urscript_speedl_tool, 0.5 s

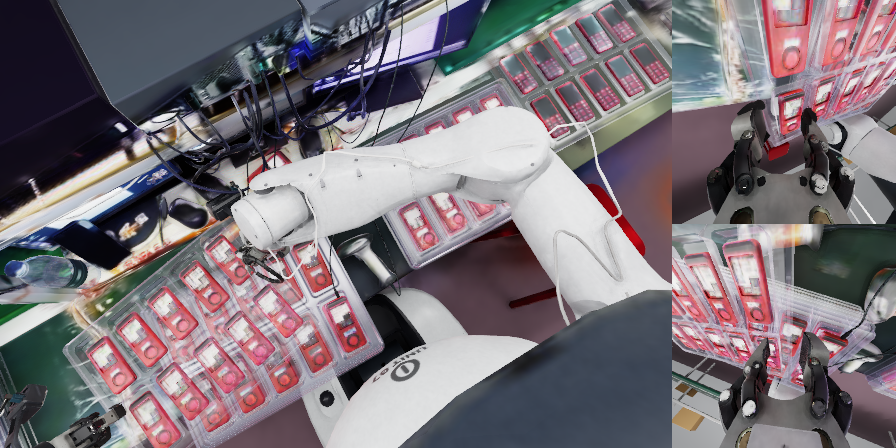R -145 769 85, -24 96 -15, 73 28 63, 43. L -423 770 -225, 33 91 26, 71 -42 57, 46. Camera 849, 0 98 19, 100 0 0

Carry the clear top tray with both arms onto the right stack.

speedl(in_tool([0.006, -0.020, 0.018, -0.02, 0.04, -0.03]), a=5) # right
rq_move(165) # right
speedl(in_tool([-0.013, -0.017, 0.001, -0.03, 0.03, -0.05]), a=5) # left
rq_move(160) # left
